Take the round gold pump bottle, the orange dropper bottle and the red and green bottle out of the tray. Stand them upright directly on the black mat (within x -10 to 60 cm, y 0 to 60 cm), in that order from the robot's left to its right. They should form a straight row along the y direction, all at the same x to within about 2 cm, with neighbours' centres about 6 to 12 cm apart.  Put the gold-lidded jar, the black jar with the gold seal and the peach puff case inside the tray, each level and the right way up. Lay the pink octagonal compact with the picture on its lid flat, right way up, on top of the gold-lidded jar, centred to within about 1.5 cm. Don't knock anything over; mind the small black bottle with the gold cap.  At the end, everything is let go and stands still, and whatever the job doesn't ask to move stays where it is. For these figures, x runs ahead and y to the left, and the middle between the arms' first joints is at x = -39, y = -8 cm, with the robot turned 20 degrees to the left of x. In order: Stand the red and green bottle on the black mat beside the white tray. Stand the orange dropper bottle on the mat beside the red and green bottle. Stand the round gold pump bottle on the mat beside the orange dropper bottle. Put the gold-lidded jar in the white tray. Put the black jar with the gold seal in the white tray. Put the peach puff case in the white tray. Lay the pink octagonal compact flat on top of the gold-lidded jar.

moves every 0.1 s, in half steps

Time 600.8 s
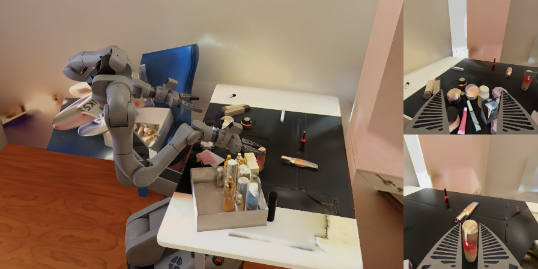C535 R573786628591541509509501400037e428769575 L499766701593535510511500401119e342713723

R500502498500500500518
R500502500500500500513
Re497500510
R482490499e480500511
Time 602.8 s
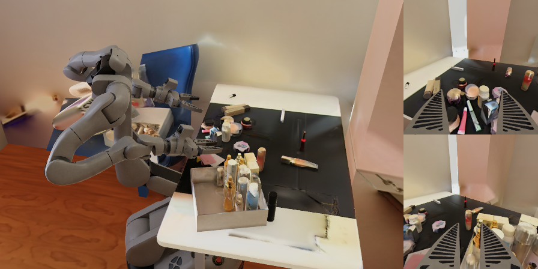C535 R518759597585532541544500410043e366731529 L499766701593535510511500401119e342713723

R467550378499494510500
R480552372499490510500
R489548375499484510500
R501544379497478508494
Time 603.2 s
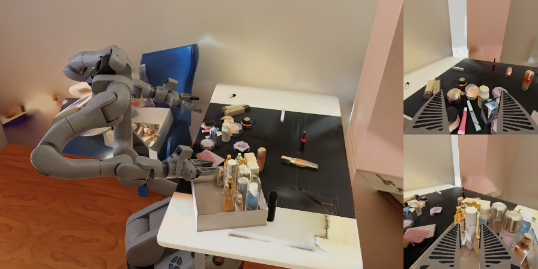C535 R514769573578538549553501415042e363722526 L499766701593535510511500401119e342713723

R508538388495474505494e553536465
R518532400498472502494e570548461
R524528404498474502500
R529518437498482500500
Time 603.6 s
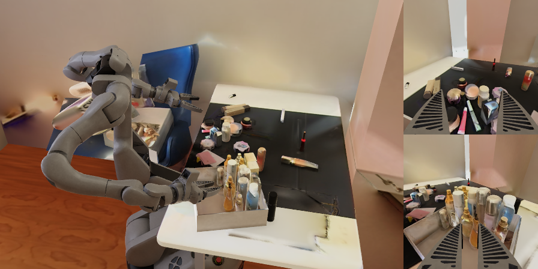C535 R515776555568542561566502425034e374727519 L499766701593535510511500401119e342713723

R530512472498488498500
R519504495500494498500
R508498499
hold
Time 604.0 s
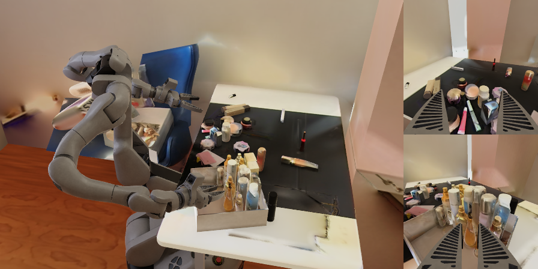C535 R519778552565542564570501428034e381729515 L499766701593535510511500401119e342713723

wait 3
R512508516
R524520528
R534524531
R538524532
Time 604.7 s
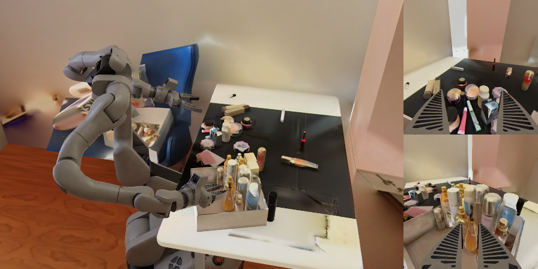C535 R522781556565541564570502428034e383731515 L499766701593535510511500401119e342713723

R536522531
R536518529
R529514522
R524512517
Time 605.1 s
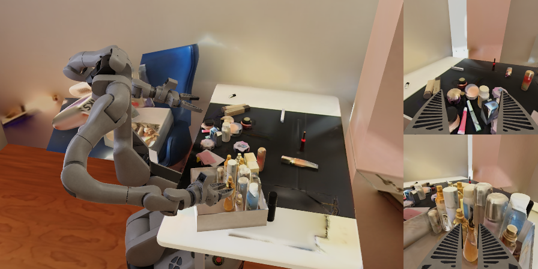C535 R528785562565541564570502428034e389734514 L499766701593535510511500401119e342713723

R513508508
R506504501
R502502498498500500476
R500502498498500500476
